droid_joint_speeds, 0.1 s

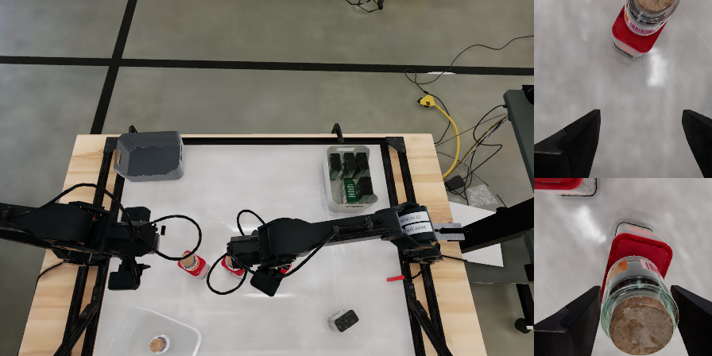R joints 6 120 107 -77 0 36, -38 -61 114, 0 0 -100, 86 -50 0, 43. L joints -7 64 58 -72 0 -7, -26 257 160, -3 -22 -97, -100 1 3, 53. Camera -162 -17 931, 40 -2 -92, -1 -100 2

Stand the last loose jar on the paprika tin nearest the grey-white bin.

[0.00, 0.01, 0.01, -0.03, 0.00, 0.05, 0.31, 0.00, 0.00, 0.00, 0.00, 0.00, 0.00, 0.32]
